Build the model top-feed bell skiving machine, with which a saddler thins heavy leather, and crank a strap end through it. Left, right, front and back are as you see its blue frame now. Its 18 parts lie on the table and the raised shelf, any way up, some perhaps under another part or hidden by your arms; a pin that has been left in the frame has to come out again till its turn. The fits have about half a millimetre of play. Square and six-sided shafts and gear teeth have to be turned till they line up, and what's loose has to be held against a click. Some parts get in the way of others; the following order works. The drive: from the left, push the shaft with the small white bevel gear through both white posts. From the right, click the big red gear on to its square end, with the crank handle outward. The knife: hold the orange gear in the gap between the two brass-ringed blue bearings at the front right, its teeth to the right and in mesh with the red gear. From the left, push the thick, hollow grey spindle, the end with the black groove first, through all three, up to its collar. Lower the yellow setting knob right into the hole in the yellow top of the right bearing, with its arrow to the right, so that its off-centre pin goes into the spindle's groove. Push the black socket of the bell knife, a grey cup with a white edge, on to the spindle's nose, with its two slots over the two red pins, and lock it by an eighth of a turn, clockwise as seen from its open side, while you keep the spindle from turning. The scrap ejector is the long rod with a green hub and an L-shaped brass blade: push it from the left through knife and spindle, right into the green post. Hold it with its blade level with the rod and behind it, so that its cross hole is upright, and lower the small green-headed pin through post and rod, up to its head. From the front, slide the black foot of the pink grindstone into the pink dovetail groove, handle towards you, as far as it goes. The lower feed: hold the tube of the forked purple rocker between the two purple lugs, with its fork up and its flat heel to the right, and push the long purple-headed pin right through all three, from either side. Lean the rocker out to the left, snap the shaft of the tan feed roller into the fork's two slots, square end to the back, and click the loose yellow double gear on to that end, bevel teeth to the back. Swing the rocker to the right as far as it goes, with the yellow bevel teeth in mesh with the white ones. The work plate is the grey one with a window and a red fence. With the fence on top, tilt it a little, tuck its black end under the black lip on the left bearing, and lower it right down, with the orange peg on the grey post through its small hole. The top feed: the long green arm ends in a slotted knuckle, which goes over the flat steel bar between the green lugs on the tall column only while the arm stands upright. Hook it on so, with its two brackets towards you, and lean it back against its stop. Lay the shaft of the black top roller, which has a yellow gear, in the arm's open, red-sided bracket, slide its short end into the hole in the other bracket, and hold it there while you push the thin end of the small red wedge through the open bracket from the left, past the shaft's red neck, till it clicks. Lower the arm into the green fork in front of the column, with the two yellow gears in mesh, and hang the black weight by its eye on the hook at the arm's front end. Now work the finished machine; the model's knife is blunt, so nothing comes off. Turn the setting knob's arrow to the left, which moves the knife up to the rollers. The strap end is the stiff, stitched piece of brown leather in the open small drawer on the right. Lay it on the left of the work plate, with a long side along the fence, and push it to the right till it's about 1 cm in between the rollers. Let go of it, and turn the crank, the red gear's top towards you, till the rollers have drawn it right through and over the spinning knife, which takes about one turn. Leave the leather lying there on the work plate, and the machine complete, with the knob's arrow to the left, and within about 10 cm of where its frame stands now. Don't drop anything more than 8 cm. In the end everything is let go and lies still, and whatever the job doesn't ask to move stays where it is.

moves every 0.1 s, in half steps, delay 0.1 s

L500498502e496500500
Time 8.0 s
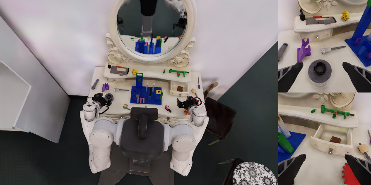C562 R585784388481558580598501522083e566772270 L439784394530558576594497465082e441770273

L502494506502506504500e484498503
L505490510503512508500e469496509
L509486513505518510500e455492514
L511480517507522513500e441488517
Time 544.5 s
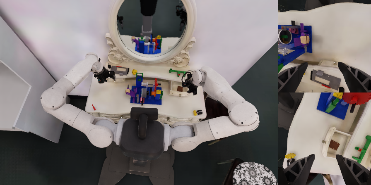C562 R588756394491598520477479595046e614667310 L450756412529595510404528505063e397681334

L514498521512536501500e552432522
L514498521514538501500e534468519
L518498521514536499500
L520502522512534497500
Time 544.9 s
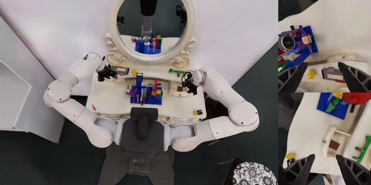C562 R588756394491598520477479595046e614667310 L455756417532594511411526536063e405672339

L522502522514532497500e512504521
L522500522516532499500e524486520
L520498522516532501500
L522500526516532499500
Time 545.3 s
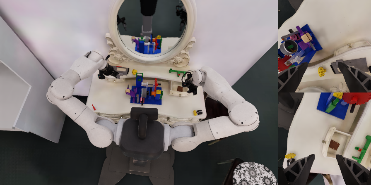C562 R588756394491598520477479595046e614667310 L459756421537592513422522559063e408673343

L524502526516532501500
L524500526518532501500e532484521
L526498526518532501500e532484519
L520500526518532503500
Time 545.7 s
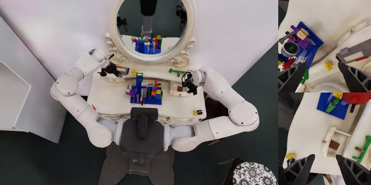C562 R588756394491598520477479595046e614667310 L465756426540590516439513578063e412672347

L524500526518532503500
L526502526520532502500
L528500528520530504500
L526502528520530504500
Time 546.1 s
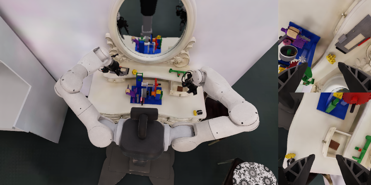C562 R588756394491598520477479595046e614667310 L470756431542589518457502590063e416672350

L528500528520530504500
L526504528520530504500
L528506528521530506500
L524512526521530506500
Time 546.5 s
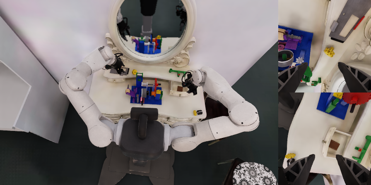C562 R588756394491598520477479595046e614667310 L476756437543587523481484597063e421673355

L524516526521530506500
L522520524521530506500
L524526524523530508500
L522532522523528510500
